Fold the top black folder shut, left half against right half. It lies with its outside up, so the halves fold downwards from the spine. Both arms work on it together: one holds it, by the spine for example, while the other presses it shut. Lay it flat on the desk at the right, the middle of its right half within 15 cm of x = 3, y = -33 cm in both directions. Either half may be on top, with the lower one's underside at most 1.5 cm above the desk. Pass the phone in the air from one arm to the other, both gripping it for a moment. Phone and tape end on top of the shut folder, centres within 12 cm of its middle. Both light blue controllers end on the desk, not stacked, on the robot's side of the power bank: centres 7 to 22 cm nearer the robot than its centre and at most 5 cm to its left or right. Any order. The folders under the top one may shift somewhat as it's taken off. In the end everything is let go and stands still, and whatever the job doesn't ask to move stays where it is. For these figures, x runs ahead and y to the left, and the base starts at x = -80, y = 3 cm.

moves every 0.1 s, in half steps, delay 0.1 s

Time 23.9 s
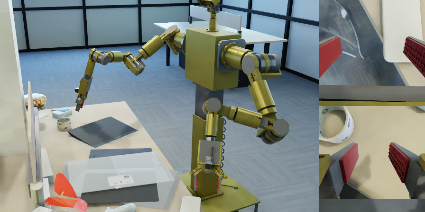C520 R381696775469595504514500599044e452632829 L548707564491586451402499517082e627657612 E500537

B518495503
B518495503
B519495503
B519495503
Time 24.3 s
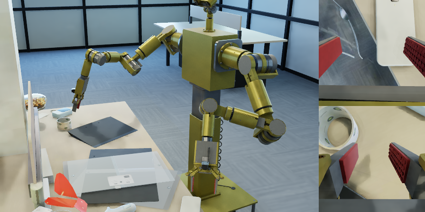C520 R376696773469595504513500599044e447632828 L545707563491586451401499517082e623657611 E500537

B519495503
B519495502
B518496502
B518496502
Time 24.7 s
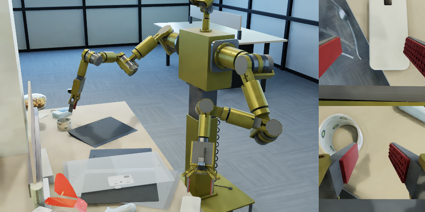C520 R371696771469595504513500599044e442632826 L541707562491586451401499516082e619657611 E500537

B518496503
B518495503
B519495503
B519495503
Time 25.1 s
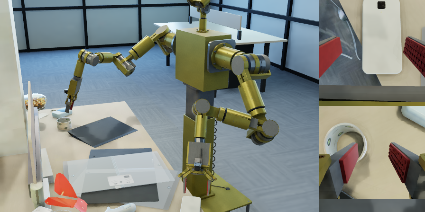C520 R367696768469595504513500599044e437632824 L537707561491586450401499516082e616657610 E500537

B514496502
B509497501
hold
hold
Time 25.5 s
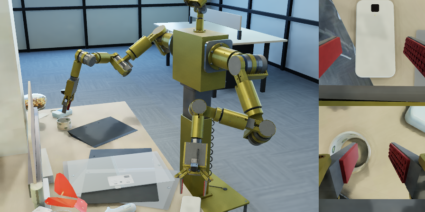C520 R363696767469595504512500599044e433632823 L535707560491586450401499516082e612657609 E500537

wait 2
R501510498 L498506499
R503520495 L497510501
R503534495499502497500 L497520501
R503544495 L496528503
R502550496 L498536504
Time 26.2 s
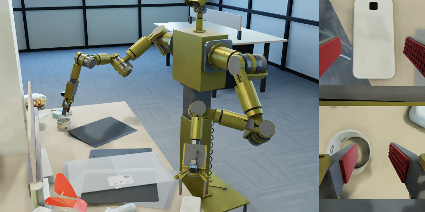C520 R363701766469595504513500599044e434633823 L534709560491586450401499516082e612658610 E500537

R503556499 L498540504e498524521
R502548501 L499534502e496524520
R502540501 L499526502
R502520501 L500514500
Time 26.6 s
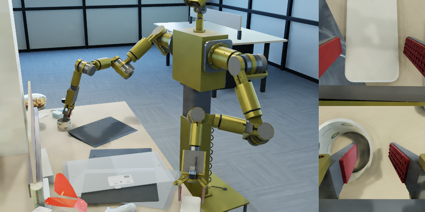C520 R363711766470595504513500599044e435637822 L533716561491586450401499516082e613662613 E500537

R502506501 L502506501
hold
hold
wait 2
R500502500500500500460 L500500500501500498478
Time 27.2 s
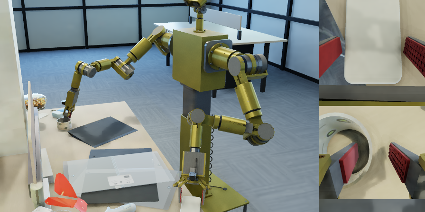C520 R363713766470595504513500599044e435637822 L533717560491586450401499516082e613662614 E500537

R500502500500500500460 L500500500501500498478
R500502500500500500466 L498500499500500500482
R500500500500500500486 L500502500500500500486
R500500500500500500494 L500502500500500500486
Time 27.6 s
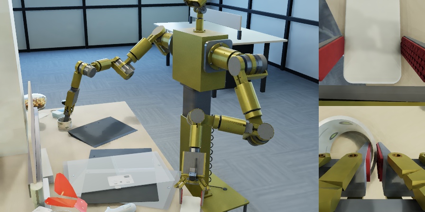C520 R363712766470595504513500599007e435637822 L533717561492587451401500516074e612662613 E500537

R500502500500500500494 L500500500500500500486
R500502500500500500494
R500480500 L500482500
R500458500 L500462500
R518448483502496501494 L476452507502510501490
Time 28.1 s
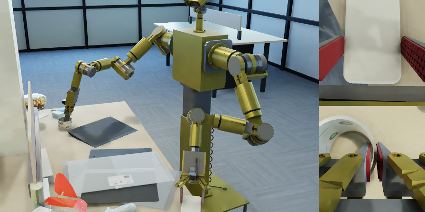C520 R363710766470595504513499599007e435637822 L534716561492587451401500515074e612661613 E500537

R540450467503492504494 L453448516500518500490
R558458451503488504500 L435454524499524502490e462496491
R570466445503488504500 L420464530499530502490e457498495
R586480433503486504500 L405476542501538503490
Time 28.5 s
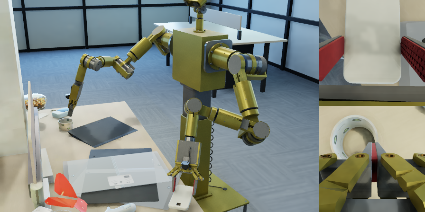C520 R373700759468595504507498600000e436636819 L524706565485587453405500530074e606659610 E500537

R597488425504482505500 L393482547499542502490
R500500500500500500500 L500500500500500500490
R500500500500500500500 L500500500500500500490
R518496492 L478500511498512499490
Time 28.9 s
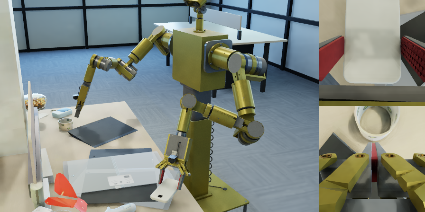C520 R382698751466594504501496600000e439638815 L512703570478587456410499544074e601658609 E500537

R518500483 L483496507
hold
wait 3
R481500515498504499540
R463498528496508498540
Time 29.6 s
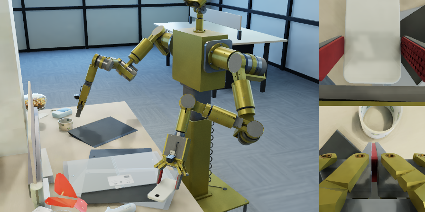C520 R384697750465594504500496600002e439638814 L510703571476587456412500548074e600657609 E500537

R436496547497512496540
R419496563496516495521
R429496555495514497507
R447496540496510498500
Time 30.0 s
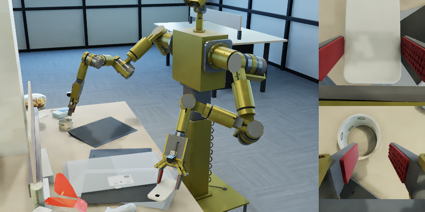C520 R371697760468595504509498600043e436635819 L510703571476587456412500548074e600657609 E500537

R473498520
R493498505
hold
hold
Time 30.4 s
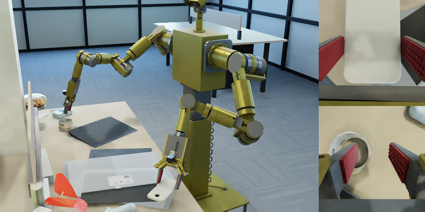C520 R366697764469595505513499599043e434633821 L510703571476587457412500548074e600657609 E500537

hold
R501510498
R502518496
R500530496
R500542496
R502550496
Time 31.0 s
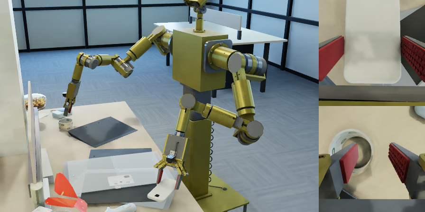C520 R366701763469595504512500599043e435634821 L510703571476587457412500548074e600657609 E500537

R503556499
R502548501
R502540501
R500520500
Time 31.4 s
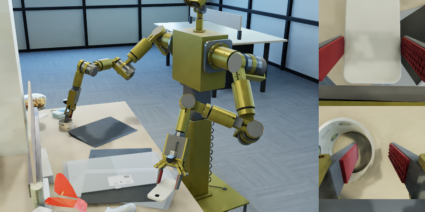C520 R366711762469595504512500599043e436638821 L510703571476587457412500548074e600657609 E500537

R502506501
hold
hold
R500502500502500501460
